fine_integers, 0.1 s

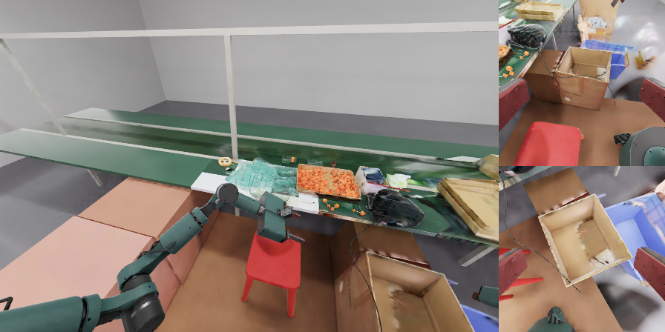R 286 -646 229, 40 -40 -82, -70 -72 0, 86. L 505 -168 273, -11 -88 -47, -99 12 1, 86. Base. Head 0 36. Camera 157 -2 780, 81 0 -58, 0 -100 0
28589,-64636,22872,25964,-10575,8045,8600,50539,-16758,27269,14514,-16280,8653,8600,0,0,0,6,6238

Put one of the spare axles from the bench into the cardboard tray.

28588,-64636,22872,25952,-10584,8046,8600,50541,-16753,27263,14532,-16271,8648,8600,891,-402,149,0,6237
